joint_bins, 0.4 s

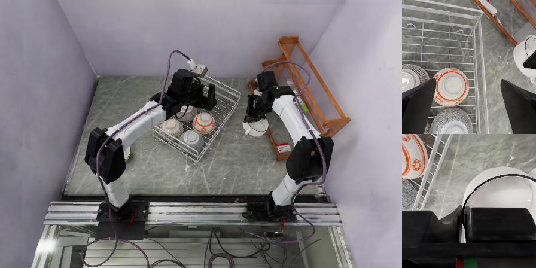R joints 10 97 88 -56 -9 17, 362 -204 175, 37 22 -90, -4 -97 -26, 5. L joints -36 101 88 -14 5 -13, 407 -21 254, 66 -60 -44, -55 -79 26, 91. Camera -189 29 957, 52 -4 -86, 0 -100 4

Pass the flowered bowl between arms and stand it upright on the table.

142 140 103 159 159 130 0 122 155 165 98 116 150 255
